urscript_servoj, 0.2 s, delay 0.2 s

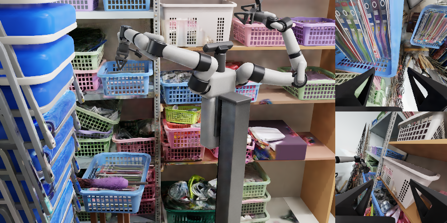R joints -152 128 -54 -132 119 53 -16, 103 -193 915, 88 43 20, 36 -88 31, 89. L joints -112 61 -84 -75 8 -26 -82, 495 323 615, 24 10 -97, -84 53 -15, 79. Torso joints 706. Base. Camera -1288 1222 1061, 77 -53 -34, -57 -82 0
servoj([-2.6492, 2.2316, -0.9475, -2.2960, 2.0822, 0.9201, -0.2766]) # right
rq_move(2) # right
servoj([-1.9478, 1.0728, -1.4730, -1.3048, 0.1355, -0.4556, -1.4358]) # left
rq_move(32) # left
set_torso([0.706])
set_base([0.000, 0.000, 0.0000])

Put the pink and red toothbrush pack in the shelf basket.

servoj([-2.0176, 1.2027, -1.5356, -1.4027, 0.1443, -0.4953, -1.4368]) # left
set_base([0.000, 0.000, 0.0003])
